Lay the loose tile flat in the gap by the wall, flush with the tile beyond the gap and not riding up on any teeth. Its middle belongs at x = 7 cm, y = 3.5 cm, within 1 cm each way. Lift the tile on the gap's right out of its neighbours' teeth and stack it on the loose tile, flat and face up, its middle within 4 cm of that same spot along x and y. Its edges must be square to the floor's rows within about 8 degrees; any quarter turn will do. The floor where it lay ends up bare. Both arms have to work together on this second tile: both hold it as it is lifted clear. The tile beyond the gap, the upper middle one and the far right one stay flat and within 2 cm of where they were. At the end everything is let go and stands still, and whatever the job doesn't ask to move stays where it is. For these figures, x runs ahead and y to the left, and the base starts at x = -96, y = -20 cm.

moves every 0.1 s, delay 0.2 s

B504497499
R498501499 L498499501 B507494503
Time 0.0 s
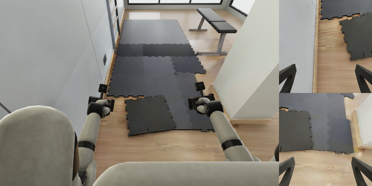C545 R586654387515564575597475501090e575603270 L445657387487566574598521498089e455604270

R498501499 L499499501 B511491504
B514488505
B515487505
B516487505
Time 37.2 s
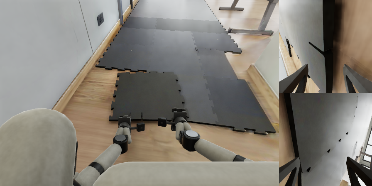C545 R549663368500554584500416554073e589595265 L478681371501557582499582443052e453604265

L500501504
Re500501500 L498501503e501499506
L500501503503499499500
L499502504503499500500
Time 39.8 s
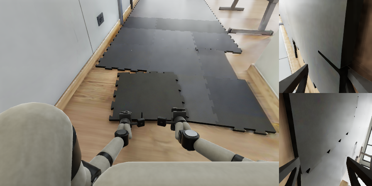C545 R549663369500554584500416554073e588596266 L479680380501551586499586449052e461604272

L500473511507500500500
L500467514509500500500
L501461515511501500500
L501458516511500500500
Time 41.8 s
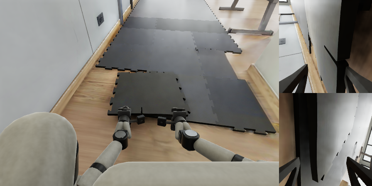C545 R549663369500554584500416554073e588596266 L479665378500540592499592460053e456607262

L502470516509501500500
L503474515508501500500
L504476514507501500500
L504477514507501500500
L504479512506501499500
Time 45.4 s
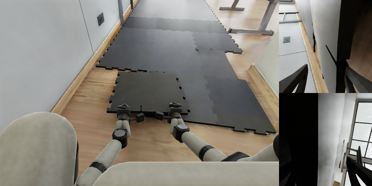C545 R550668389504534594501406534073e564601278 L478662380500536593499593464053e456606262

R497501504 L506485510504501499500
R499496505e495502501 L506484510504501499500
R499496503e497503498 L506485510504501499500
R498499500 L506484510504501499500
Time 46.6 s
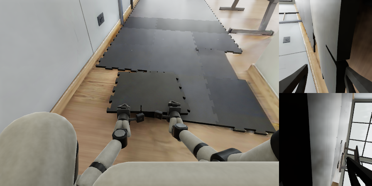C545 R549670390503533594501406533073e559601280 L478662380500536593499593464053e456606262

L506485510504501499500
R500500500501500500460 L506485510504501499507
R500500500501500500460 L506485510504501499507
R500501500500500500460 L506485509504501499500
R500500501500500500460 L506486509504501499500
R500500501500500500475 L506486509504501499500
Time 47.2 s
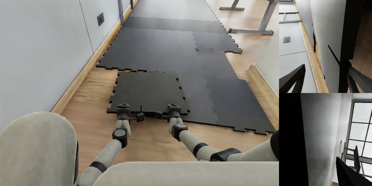C545 R548669390503532595501405532026e559601280 L478661380500536593499593464061e456606262

R500502500499500500476 L506487508504501499500
R500502500499500500476 L505487508503501499500
R500503500499500500476 L505487508503501499500
R500503499 L505487508503501499500
R500503499 L505488508503501499500
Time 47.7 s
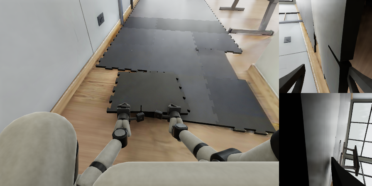C545 R549669390503531595501405531024e559601280 L478661381500535594499594465061e456606262

R500503499 L505489507503501499500
R500503499 L505489507503501500500
R500503499 L505489507503501500500
R500504499 L505490507503501499500
R499504498 L503496507
R500504498 L504502506
R500504498 L503507505501501499500
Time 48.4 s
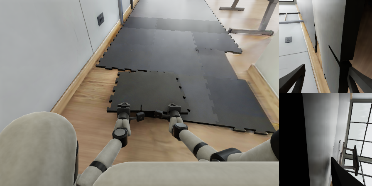C545 R549668390503531595501405531024e559601280 L478660382501533594499594467061e456606263

R499503499 L501511503
R500503499e493507492 L498515501499501500500
R500504498e493508491 L497519498
R499505497 L495522497e510503503
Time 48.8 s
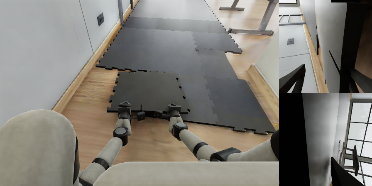C545 R549668391503531595500405531024e559601280 L480662384503531595499595469061e459606266

R499503498 L494524496496499501500e512503502
R501502499 L496524496495499500500
L497523498494499500500
Re492506493 L496521501495499500500
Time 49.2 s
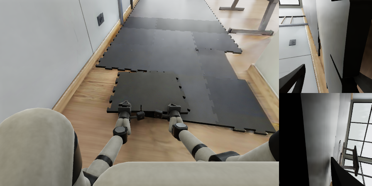C545 R548668390503532595500405532024e558602279 L480663387504529596499596471061e462605270

Re491506493 L496521499495499500500
R499502498 L496519498495499501500
R500502499 L496519497495499501500
L496520496495499500500e510502503
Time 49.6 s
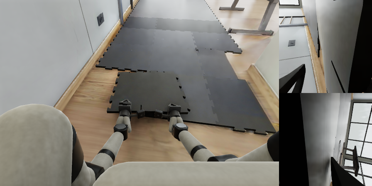C545 R548668390503532595501405532024e556603277 L480664391504529596498596471061e465604275

R501502499 L496520496495499500500e510502503
L497520494494499500500
L498519493495499500500
Re495503496 L497518491495499500500
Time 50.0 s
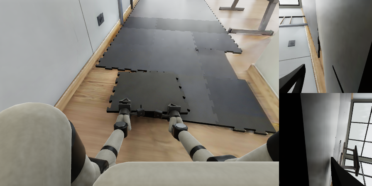C545 R548668390503532595500405532024e555603277 L479664393504530595498595470061e467603277

Re495503496 L497517491495499500500
L497517490495499500500
L496518490495499500500
L496517490496500500500
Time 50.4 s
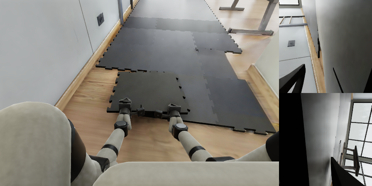C545 R548668390503532595501405532024e555604277 L479664393503530595499596470061e468603278

L498515491496500500500
L499511494
L498508496
L499506497
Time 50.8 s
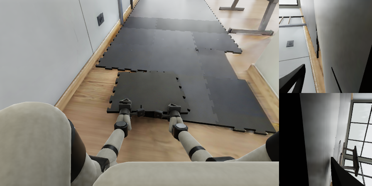C545 R549668390503532595500405532024e555604277 L479666393504531595498595469061e468603278

L499505498
L499503498
hold
hold
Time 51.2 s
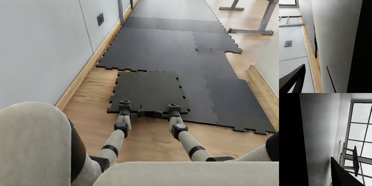C545 R548668390503532595500405532024e555604277 L479667392503533595499595468061e467603277

L500500501500500500460
L501500501500500500460
L501500501500500500460
L501498501502500500474
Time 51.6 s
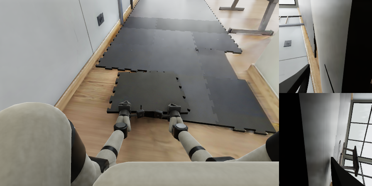C545 R548668390503532595500405532024e555604277 L479669391503534594499594466026e467603277

L500498502501500500476
L501498502501500501477
L500499501501500501477
L500499501
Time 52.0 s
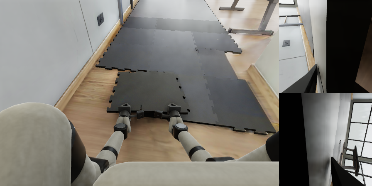C545 R548668390503531595501405531024e555604275 L479668391503533594499594467023e467604276

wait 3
R501489500502500499490 L501490502503500500490
R500477501505500500490 L501480502505500500490
R498469501507499500490 L500474502506500500490
R500470501507499500481 L502478499505501499481
R499471500510500500483 L502478499508501499483
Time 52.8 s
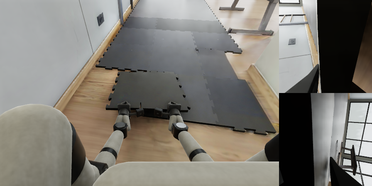C545 R548661391503527596501404527018e555606271 L478661392502527596499596473018e466605274

R499466503514500499484 L501473501511500499484
R500456508518500499484 L501463505515500499484e506505494
R501448512520500499490 L501454508518500499490e507504496
R496441512518502499490 L499448513517502499490
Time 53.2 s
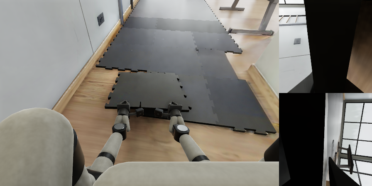C545 R548658387503520598501402520017e556609265 L478657389503520598498598480016e465606269

R491433512517504499490 L494440517516504499490
R492438515516503498490e490502497 L493443519515503499490
R494443520516500497490e493499506 L495450517514501498490
R498450521515499497490 L500457515513500498490
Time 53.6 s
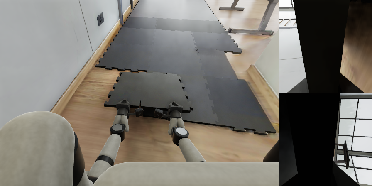C545 R546653384507517598502401517017e555610261 L477652390507517598498599483017e464607267

R499452519514499498490 L501459514513500499490
R500452519514499498490 L501459514513500499490
R500452519514499498490 L502459514513500498490
R500456518513499498490 L501463513511500498490
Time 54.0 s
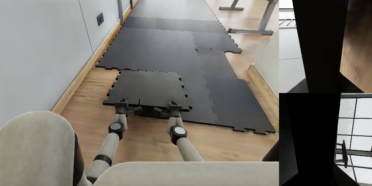C545 R546652385507516598502401516017e554610262 L477651390507515599498599485017e463607267

R499468514509499498490 L501474510507500499490
R499485506504500499490 L500490504503500500490
L501505498
R500507497 L500511495
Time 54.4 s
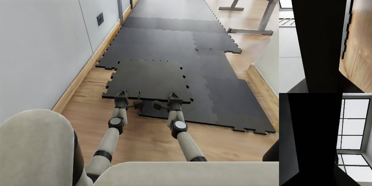C545 R546639390506503600500400503018e554609263 L477639395507503600499600497017e463606268

R499505498 L500509496
L500503499
R500496502
R500496502 L501498501
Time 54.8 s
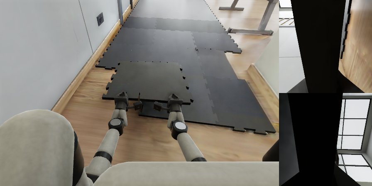C545 R546642389506506600500400506018e554609263 L477642393507506600499600494017e463607268

R499496502 L500498501
R499496502 L500498501
R500496502
R500497502
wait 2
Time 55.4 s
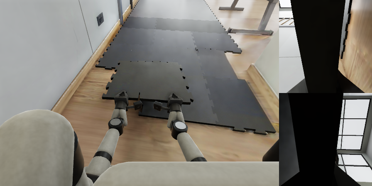C545 R546641389506505600500400505018e554609263 L477641394507505600499600495017e463607268

L500502499
L500502500
L499502500 B504503499
L500502499 B507507499
B511510499
L500502500 B514512498
L499502500 B515513498
B515513498
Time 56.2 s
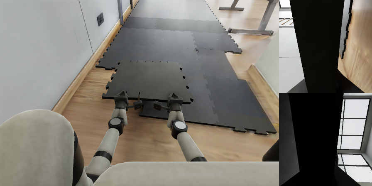C545 R546641389506505600500400505018e554609263 L477641394507505600499600495017e463607268

B515513498
B515514498
B515514498
B515514498
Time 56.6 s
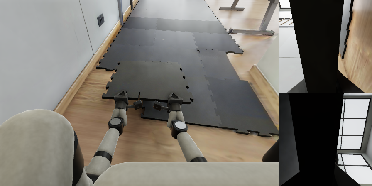C545 R546641389506505600500400505018e554609263 L477641394507505600499600495017e463607268

B515513498
B515513498
B515513498
B515513498
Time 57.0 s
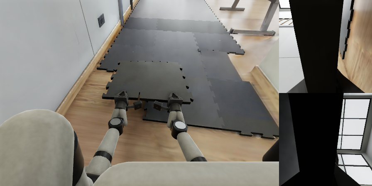C545 R546641389507505600500400505018e554609263 L477641394507505600499600495017e463607268

B515513498
B514513498
B514513498
B514513498
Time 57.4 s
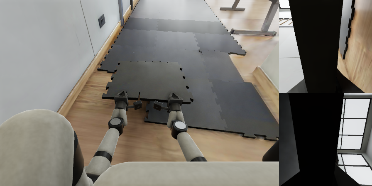C545 R546641389507505600500400505019e554609263 L477641394507505600499600495017e463607268

B515513498
B515514498
B515514498
B515514498
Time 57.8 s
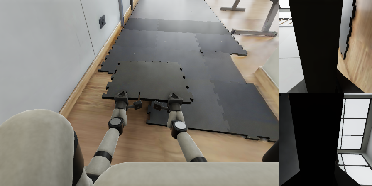C545 R546641389507505600500400505019e554609263 L477641394507505600499600495017e463607268

B515513498
B515513498
B515513498
B515513498
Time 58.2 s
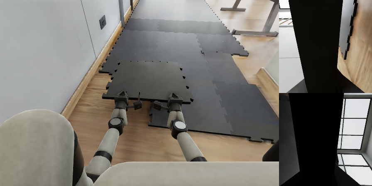C545 R546641389507505600500400505019e554609263 L477641394507505600499600495018e463607268

B515513498
B515513498
B515513498
B515514498
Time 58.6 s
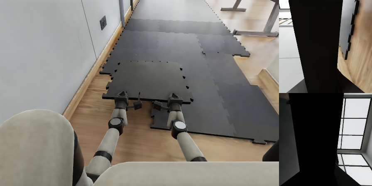C545 R546641389507505600500400505019e554609263 L477641394507505600499600495018e463607268

B515514498
B515514498
B515513498
B515513498
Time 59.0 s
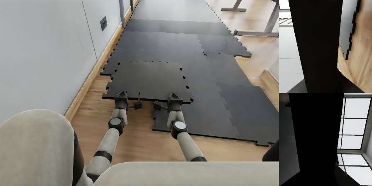C545 R546641389507505600500400505019e554609263 L477641394507505600499600495018e463607268

B515513498
B515513498
B515513498
B515513498
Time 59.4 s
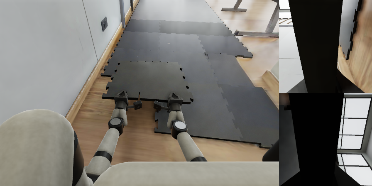C545 R546641389507505600500400505019e554609263 L477641394507505600499600495018e463607268

B515513498
B515514498
B515514498
B515514498
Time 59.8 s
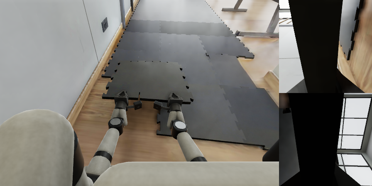C545 R546641389507505600500400505019e554609263 L477641394507505600499600495018e463607268

B515513498
B514513498
B514513498
B514513498
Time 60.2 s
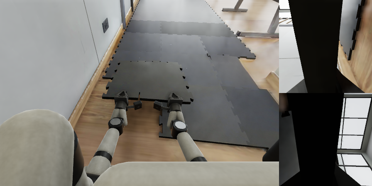C545 R546641389507505600500400505019e554609263 L477641394507505600499600495018e463607268

B515513498
B515513498
B515514498
B515514498
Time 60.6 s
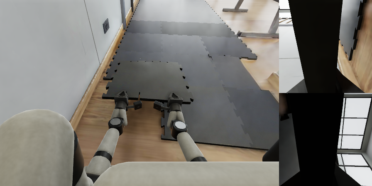C545 R546641389507505600500400505019e554609263 L477641394507505600499600495018e463607268

B515514498
B515513498
B515513498
B515513498
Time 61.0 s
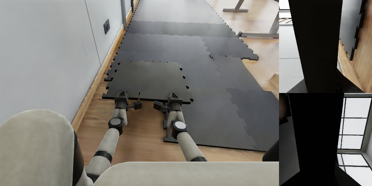C545 R546641389507505600500400505019e554609263 L477641394507505600499600495018e463607268

B515513498
B515513498
B515513498
B515514498
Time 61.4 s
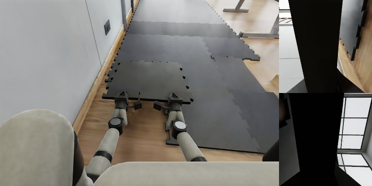C545 R546641389507505600500400505019e554609263 L477641394507505600499600495018e463607268

B515514498
B515514498
B515513498
B515513498
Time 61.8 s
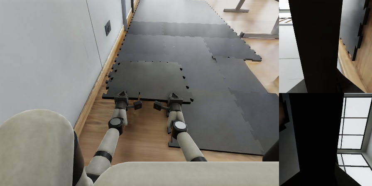C545 R546641389507505600500400505019e554609263 L477641394507505600499600495018e463607268

B515513498
B514513498
B515514498
B515514498
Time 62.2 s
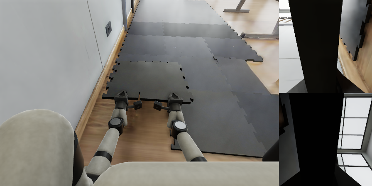C545 R546641389507505600500400505019e554609263 L477641394507505600499600495018e463607268

B515513498
B515513498
B515513498
B515513498
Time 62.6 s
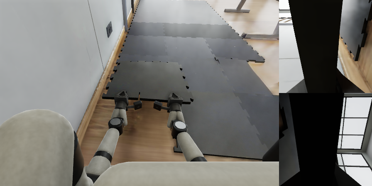C545 R546641389507505600500400505019e554609263 L477641394507505600499600495018e463607268

B515514498
B515514498
B515514498
B515513498
